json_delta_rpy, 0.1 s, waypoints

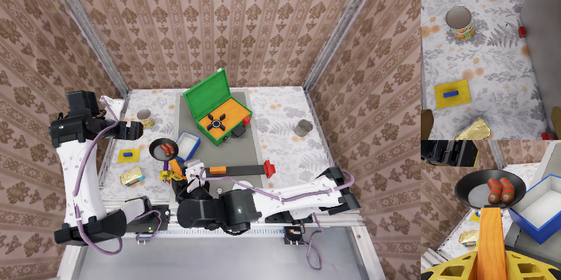R 74 114 314, 73 61 -32, 51 -79 -34, 19. L 259 330 304, 57 -8 -82, -13 -99 1, 93. Camera -108 3 845, 50 3 -87, 0 -100 -3

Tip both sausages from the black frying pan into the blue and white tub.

{"right": {"position": {"x": 0.0, "y": 0.1, "z": -4.2}, "rotation": {"roll": 1.4, "pitch": 0.9, "yaw": 0.4}, "grip": 0.00}, "left": {"position": {"x": -0.9, "y": -0.2, "z": 0.2}, "rotation": {"roll": -0.2, "pitch": -0.5, "yaw": -0.2}}}
